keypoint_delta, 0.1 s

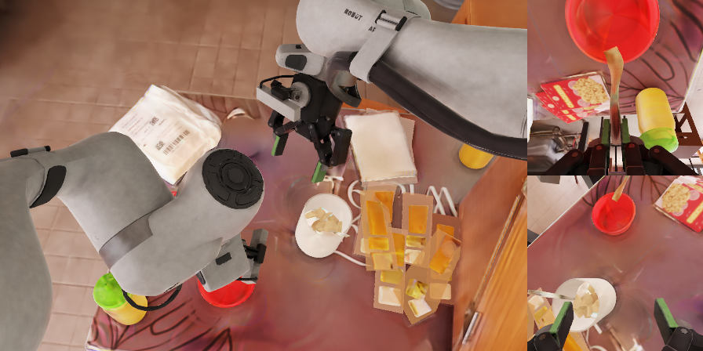R 56 675 399, -26 81 -52, -69 21 69, 85. L -149 714 256, -35 93 10, -19 3 -98, 9. Camera 849, 0 87 50, 100 0 0

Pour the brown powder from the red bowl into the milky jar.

R512493497499500496503506511 L519507504490494506486495488
